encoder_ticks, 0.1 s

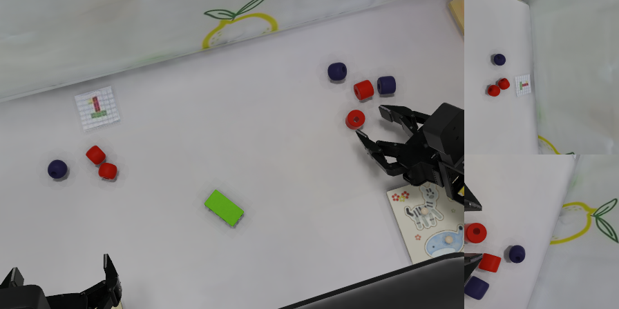R joints 34 -25 3 -99 -9 5 20, 325 -246 58, 71 41 -57, 50 -87 0, 47. L joints 61 9 4 -141 6 28 -3, 250 230 174, 79 -11 -60, -14 -99 0, 107. Camera 179 27 928, 18 -5 -98, -28 -96 0
2437,1761,2084,920,1949,2107,2280,47,2738,2153,2091,443,2114,2363,2012,107

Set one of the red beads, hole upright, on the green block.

2382,1780,2110,983,1964,2097,2279,47,2738,2153,2091,443,2114,2363,2012,107
